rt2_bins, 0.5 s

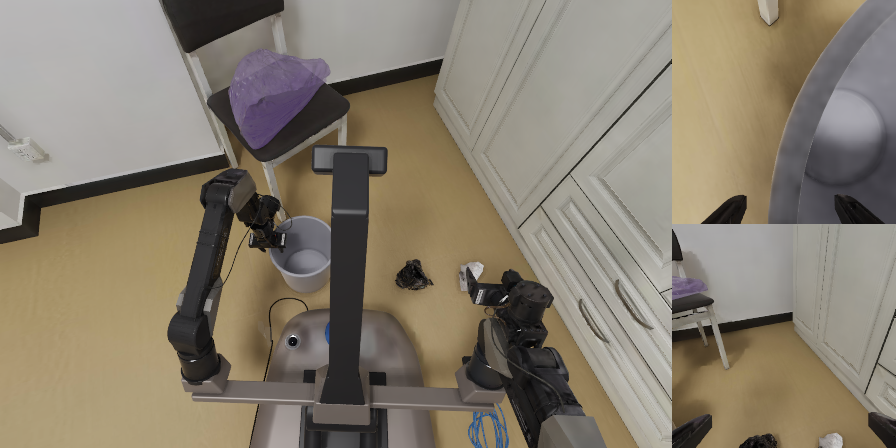R 145 -339 544, 87 -2 -49, -3 -100 -1, 96. L 346 242 206, 1 -6 -100, -1 -100 6, 55. Camera -182 17 1347, 49 1 -87, 2 -100 0

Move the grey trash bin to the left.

0 128 128 128 128 128 128 0 128 128 128 129 129 128 220
